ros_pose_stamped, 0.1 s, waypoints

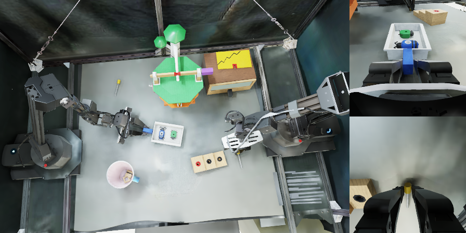R -63 -271 13, -25 -3 -97, 10 -99 0, 11. L 63 101 16, -27 -91 -32, -96 28 1, 16. Camera -184 -12 1019, 28 -1 -96, -9 -100 -1
right_pose: {position: {x: -0.0626, y: -0.2706, z: 0.0129}, orientation: {x: 0.990, y: 0.051, z: -0.129, w: 0.009}}
right_gripper: {position: 0.0109}
left_pose: {position: {x: 0.0631, y: 0.1012, z: 0.0157}, orientation: {x: 0.490, y: -0.647, z: 0.349, w: 0.469}}
left_gripper: {position: 0.0157}

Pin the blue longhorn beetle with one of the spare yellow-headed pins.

right_pose: {position: {x: -0.0637, y: -0.2702, z: 0.0372}, orientation: {x: 0.991, y: 0.053, z: -0.126, w: 0.006}}
right_gripper: {position: 0.0000}
left_pose: {position: {x: 0.0632, y: 0.1012, z: 0.0158}, orientation: {x: 0.493, y: -0.649, z: 0.345, w: 0.465}}
left_gripper: {position: 0.0000}
